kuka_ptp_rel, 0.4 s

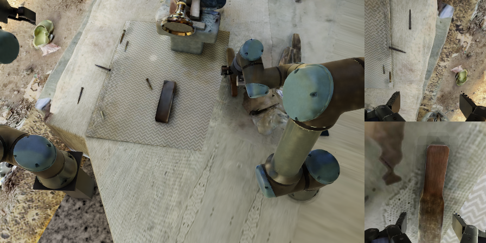R joints 105 -77 130 -162 -93 11, 461 -228 44, 32 4 -95, -8 100 1, 70. L joints 73 -126 113 -105 -83 -15, 379 532 405, 47 0 -88, -1 100 0, 87. Camera -295 -17 1115, 43 1 -90, 5 -100 1

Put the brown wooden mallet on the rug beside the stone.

R: PTP_REL {A1 0.25, A2 0.25, A3 -0.12, A4 -0.05, A5 -0.45, A6 0.67}
R: GRIP(30.2)
L: GRIP(87.6)
